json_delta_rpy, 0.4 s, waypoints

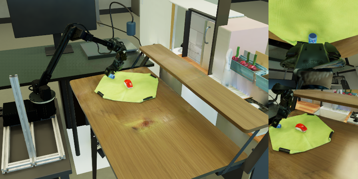R 344 224 40, -25 44 -86, -86 -51 -1, 52. Camera 10 -995 637, 31 82 -49, 94 -35 -1

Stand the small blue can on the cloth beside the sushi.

{"arm": {"position": {"x": 1.1, "y": -0.6, "z": -16.0}, "rotation": {"roll": 0.0, "pitch": -0.7, "yaw": -1.4}}}
